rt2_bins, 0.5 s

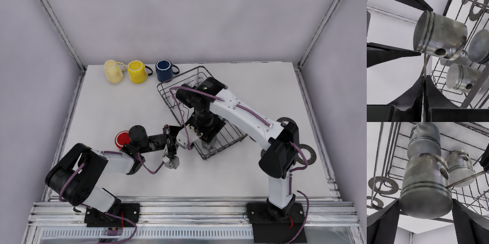R 270 -60 190, 1 -1 -100, 62 78 0, 59. L 262 17 179, 18 -98 0, -33 -6 -94, 1. Camera -156 7 954, 51 3 -86, 0 -100 -3

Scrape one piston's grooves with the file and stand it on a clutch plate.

0 121 123 128 128 129 67 201 122 123 127 128 134 124 255
